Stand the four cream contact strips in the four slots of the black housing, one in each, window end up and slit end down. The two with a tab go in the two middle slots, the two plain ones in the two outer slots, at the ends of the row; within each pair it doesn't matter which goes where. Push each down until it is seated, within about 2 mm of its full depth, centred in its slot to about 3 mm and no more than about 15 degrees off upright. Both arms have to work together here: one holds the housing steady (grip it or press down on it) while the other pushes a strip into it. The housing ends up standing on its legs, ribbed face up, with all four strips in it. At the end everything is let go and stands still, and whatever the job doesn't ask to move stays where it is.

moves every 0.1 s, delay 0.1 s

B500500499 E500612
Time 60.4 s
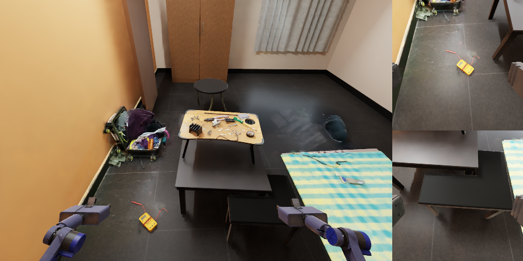C537 R608700372500569573600498502082e613654231 L393699371497568573600503501082e392653230 E500543

E500612
E500565
E500516
hold
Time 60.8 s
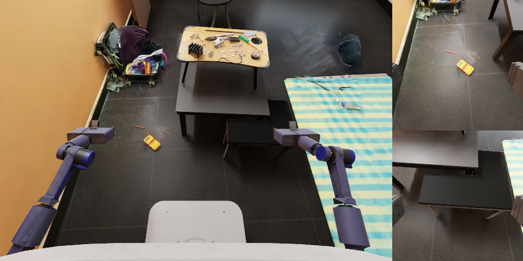C560 R606693367500569573600498501082e610647227 L391692369498568573600503500082e389646228 E500560

hold
B505500501
B510500502
B515501504
B518501504
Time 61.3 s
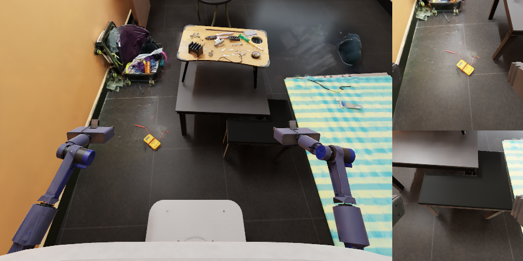C560 R606693368500569573600498502082e610647228 L391692370498568573600503500082e389646229 E500560

B519501504
B519501505
B519501505
B519502505
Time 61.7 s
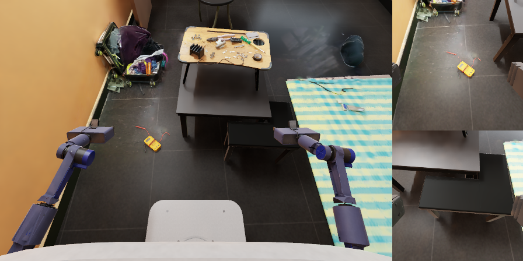C559 R602689368500569573600498501082e606643227 L387688370498568573600503499082e384642229 E500560

B519502505
B519502505
B519502504
B519502505
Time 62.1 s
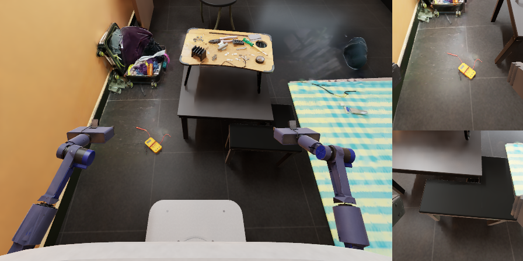C560 R608693366500569573600498501082e612647225 L393692367498568573600503500082e390646226 E500560

B519502505
B519502505
B520502505
B520502504
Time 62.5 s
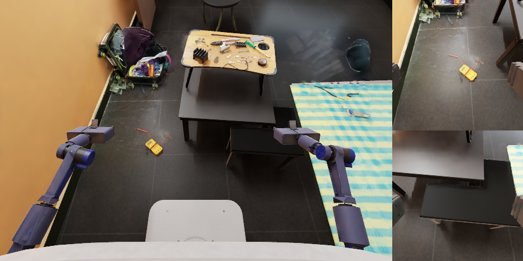C561 R608695361500569573600498502082e613649220 L393694361498568573600503500082e391648220 E500560

B520501504
B519501505
B519501505
B519502505
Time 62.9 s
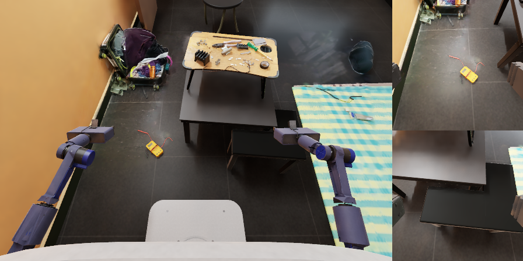C559 R607693367500569573600498501082e611647227 L392692369498568573600503499082e389646228 E500560

B519502505
B519502504
B519502504
B519502505
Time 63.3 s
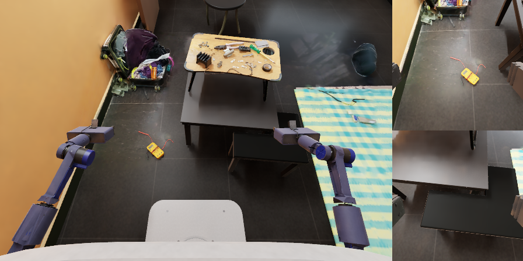C560 R609693366501569573600498501082e612647225 L394692368498568573600503499082e391646227 E500560

B519502505
B519502505
B519502505
B519502505
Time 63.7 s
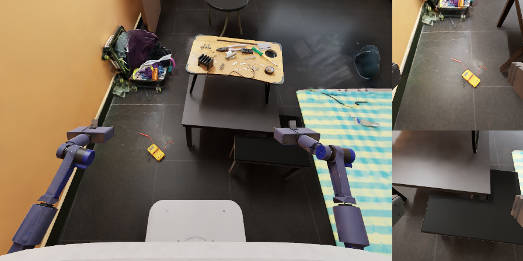C560 R607693364501569573600498501082e611647224 L392692367498568573600503499082e389646226 E500560

B519501505
B520501505
B520501504
B520502504
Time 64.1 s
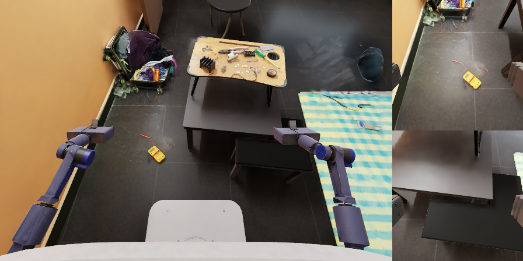C560 R600694366500569573600498502082e605648225 L385693366498568573600503501082e383647225 E500560

B519502505
B519502505
B519502505
B519502505
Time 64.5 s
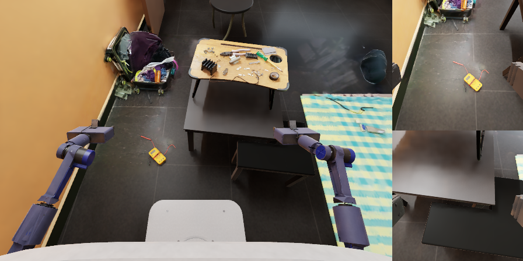C560 R602693365500569573600498502082e606647225 L387692365498568573600503500082e385646225 E500560

B519502504
B519502504
B519502505
B519501505
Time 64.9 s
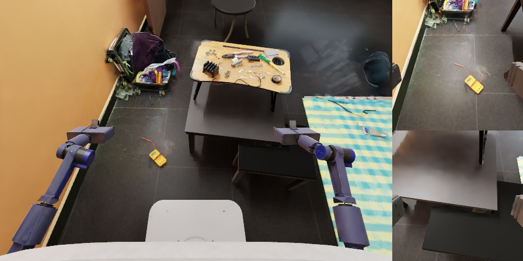C560 R606690366500569573600498501082e610644226 L391689368498568573600503500082e389643227 E500560

B519501505
B519501505
B519502505
B520502504
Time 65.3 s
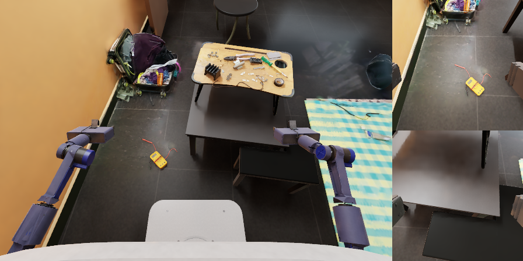C560 R605692369500569573600498501082e609646229 L390691371498568573600503499082e387645231 E500560

B520502504
B520502505
B519502505
B519502505
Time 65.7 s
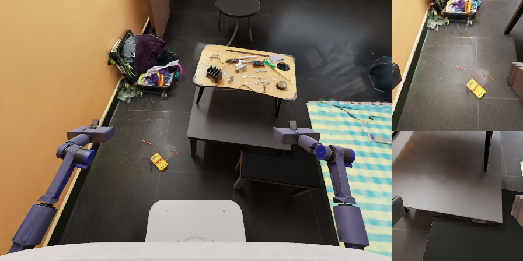C559 R599690368500569573600498502082e605644228 L385689368497568573600503501082e383643227 E500560

B519501505
B519501505
B519501505
B519502505
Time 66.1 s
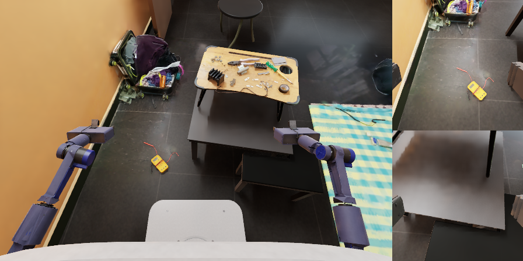C561 R601698357501569573600498500082e604652216 L386697360499568573600503499082e382651219 E500560

B519502504
B519502504
B520502504
B520502505
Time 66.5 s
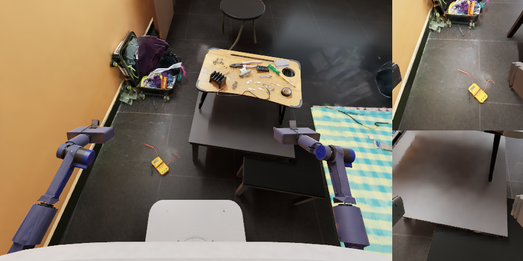C559 R604694368500569573600498502082e609648227 L389693367497568573600503501082e388647226 E500560

B520502505
B519501505
B519501505
B519501505
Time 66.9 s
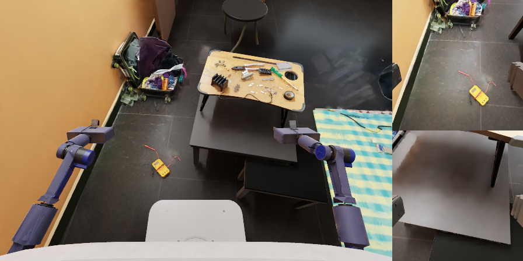C560 R603694366500569573600498502082e607648226 L388693367498568573600503500082e386647226 E500560

B519502505
B514502503
B509501502
hold
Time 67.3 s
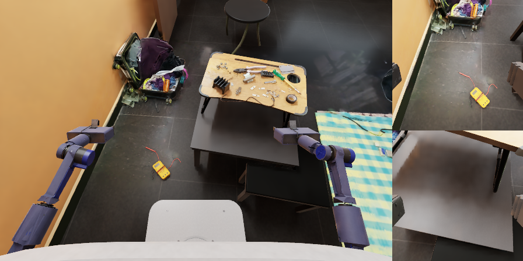C559 R604693366501569573600498500082e607647225 L389692369499568573600503499082e385646228 E500560

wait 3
B506501500
B511500500
B516500500
B519500500
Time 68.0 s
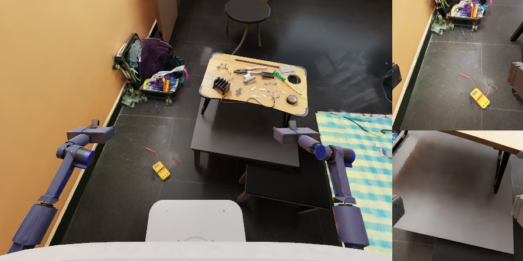C559 R604693366501569573600498500082e607647225 L389692369499568573600503499082e385646229 E500560

B520500500
B520500500
B520500500
B519500500
